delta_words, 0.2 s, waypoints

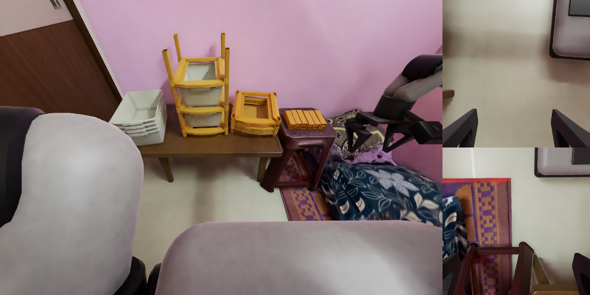R 393 308 288, 0 97 -24, -100 1 1, 89. L -274 429 247, 39 91 15, 8 13 -99, 56. Base. Camera 652, -1 72 69, 100 1 0

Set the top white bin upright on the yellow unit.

R up 19 away 1 tipnear 2 tipleft 1 close 1 L left 1 up 12 open 1
